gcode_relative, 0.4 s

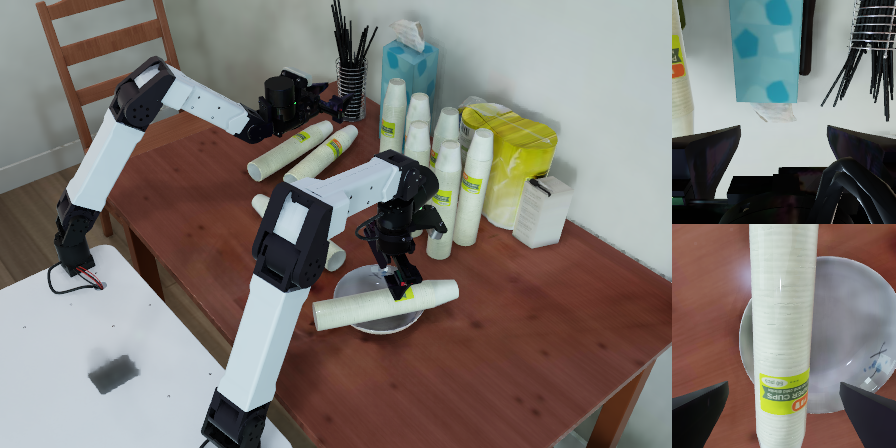R 390 -220 122, 2 0 -100, 40 92 1, 80. L 634 235 222, 99 13 0, -13 99 -3, 77. Camera -237 -854 988, 48 60 -64, 78 -62 0

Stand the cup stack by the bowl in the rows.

T1 G91 G1 X-0.8 Y-0.2 Z-0.1 A0.1 B-0.1 C0.1 S80.5
T2 G91 G1 X1.7 Y41.0 Z10.5 A-0.4 B4.4 C1.4 S77.9
